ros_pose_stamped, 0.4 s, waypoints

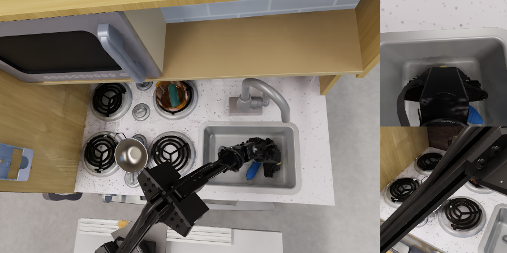R 257 -339 17, -2 -49 -87, -100 4 0, 33. Camera 151 -249 767, 25 19 -95, 6 -98 -18
pose: {position: {x: 0.2566, y: -0.3394, z: 0.0167}, orientation: {x: 0.669, y: -0.699, z: 0.176, w: 0.182}}
gripper: {position: 0.0332}

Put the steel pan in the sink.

pose: {position: {x: 0.2566, y: -0.2717, z: 0.0885}, orientation: {x: 0.819, y: -0.548, z: 0.102, w: 0.135}}
gripper: {position: 0.0335}
